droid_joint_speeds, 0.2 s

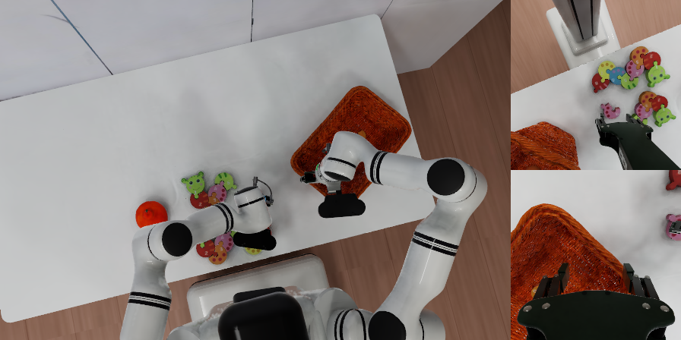R joints 74 63 10 95 -83 52 66, 308 -217 139, 1 0 -100, 16 99 0, 62. L joints -96 -116 -9 -55 -92 50 -63, 307 -49 50, 12 -4 -99, 38 93 1, 63. Camera 198 -24 1417, 13 -3 -99, -22 -97 0

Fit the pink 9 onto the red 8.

[0.00, 0.00, 0.00, 0.00, 0.00, 0.00, 0.00, 0.00, 0.12, 0.01, -0.14, -0.08, 0.23, 0.06, -0.06, 0.01]
